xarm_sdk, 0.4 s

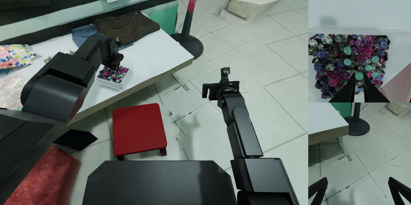R 611 -264 80, 85 -7 -52, 0 -99 14, 99. L 724 219 64, 12 -3 -99, -32 -95 -2, 13. Base. Camera 219 25 588, 50 0 -86, 0 -100 0
right.set_servo_cartesian([610.8, -263.8, 79.8, 164.6, -57.6, 13.3])
right.set_gripper_position(845)
left.set_servo_cartesian([724.5, 218.5, 63.6, -179.0, -7.2, -19.1])
left.set_gripper_position(111)
base.move(0.0, 0.0, 0.0)

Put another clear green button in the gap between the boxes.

right.set_servo_cartesian([610.7, -263.9, 79.7, 164.6, -57.6, 13.2])
right.set_gripper_position(844)
left.set_servo_cartesian([725.3, 216.6, 74.5, -179.1, -7.7, -19.3])
left.set_gripper_position(83)
base.move(0.0, 0.1, 0.0)
